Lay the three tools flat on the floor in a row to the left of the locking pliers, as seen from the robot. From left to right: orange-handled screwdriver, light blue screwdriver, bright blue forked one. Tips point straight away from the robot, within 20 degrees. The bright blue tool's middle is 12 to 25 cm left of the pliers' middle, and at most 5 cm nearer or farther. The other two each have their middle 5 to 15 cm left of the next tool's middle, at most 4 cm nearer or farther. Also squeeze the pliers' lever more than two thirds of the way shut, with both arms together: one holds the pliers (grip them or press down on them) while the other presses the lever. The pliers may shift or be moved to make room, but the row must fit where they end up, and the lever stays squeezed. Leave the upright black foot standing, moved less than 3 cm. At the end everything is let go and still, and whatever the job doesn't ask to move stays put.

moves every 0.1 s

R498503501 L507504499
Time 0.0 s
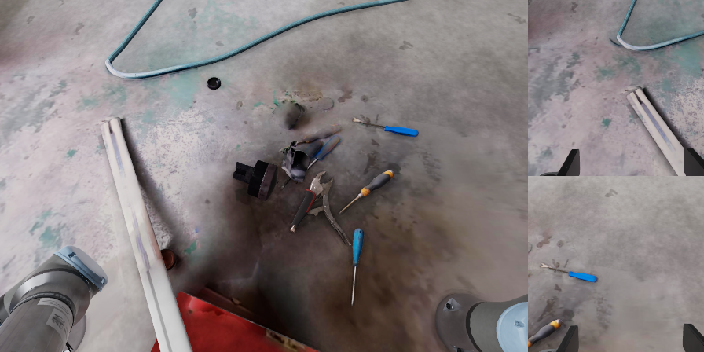C567 R642588327501588548600498500087 L362586325502588548600499497088

R496506502 L515507498499501500500
R495508503500499500500 L531515495498501501500
R494510503 L544521493498502502500
R491514505500497500500 L562529490497503502500
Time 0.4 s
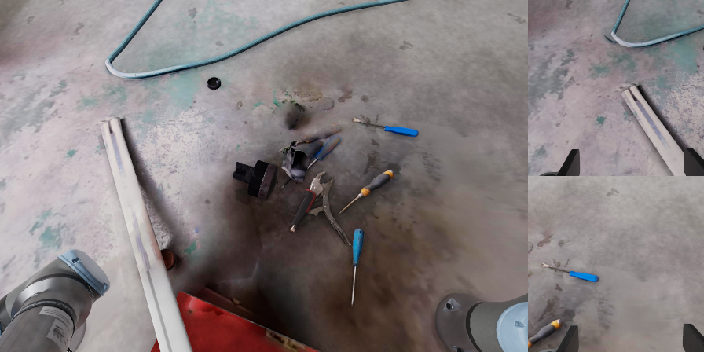C567 R641590328501588548600498501087 L369589324502588547600500496088

R488519506500496501500 L575536488496505503500
R485522507500495501500 L586541486494506503500
R483525508500495501500 L592544485493507504500
R480530510500493501460 L596546484493508504464
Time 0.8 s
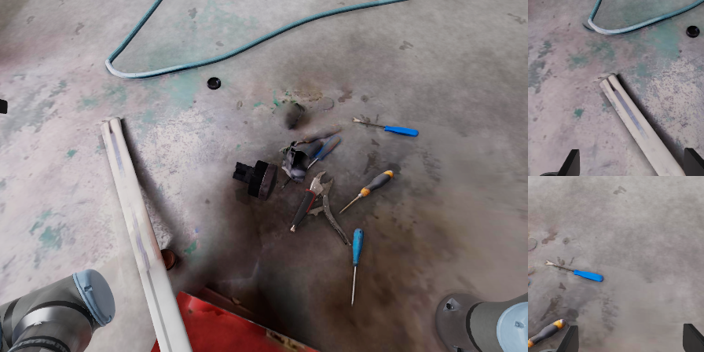C567 R637595330499588548600499505087 L388599321502590543600502491088

R477534511500491501460 L597547484492508504464
R475538512500490502460 L598547483492509504464
R473540512500489502490 L599547483491509505490
R472542513501488502460 L599548483491510505480
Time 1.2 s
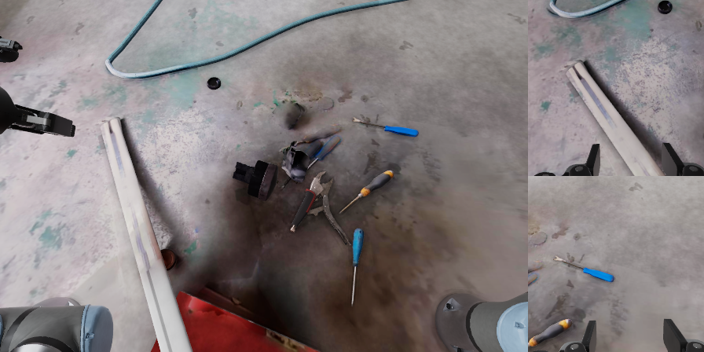C567 R632603332494588548599500512054 L412610318502593536599504483054

R471543513501487502460 L599548483491510505500
R471544514501486502460 L599548482490511504500
R470544514502486502460 L600548482490511504500
R470545514502486502463 L600547483490511504500
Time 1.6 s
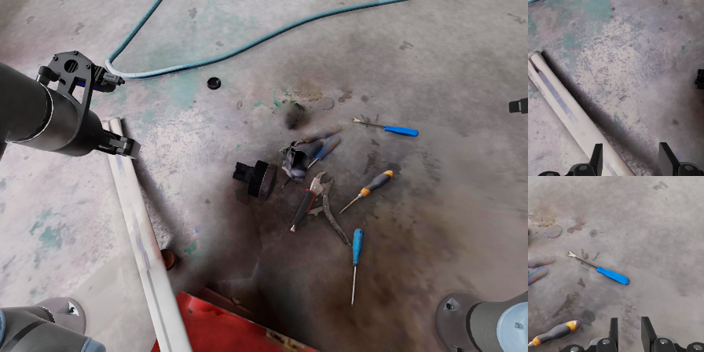C567 R625614336487587548597502523017 L436622314502596527596506474052

R470545514502486503477 L600547483490511504500
R470545514502485503490 L600547483490511503500
R470545514503485503493 L600547483490511503500
R471544513503486502500 L600548483490511503500
